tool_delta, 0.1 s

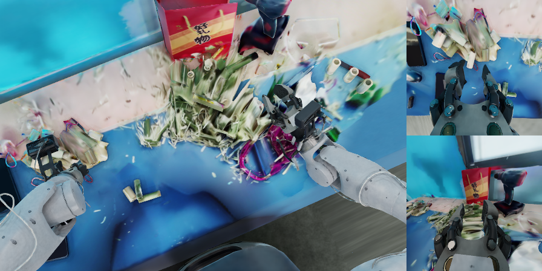R 180 967 351, -63 -21 75, 74 11 66, 42. L -353 1035 162, -20 87 46, 91 0 41, 36. Camera 1148, 0 97 24, 100 0 0

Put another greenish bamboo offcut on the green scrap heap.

R499477512508503500498 L500500500500500500501
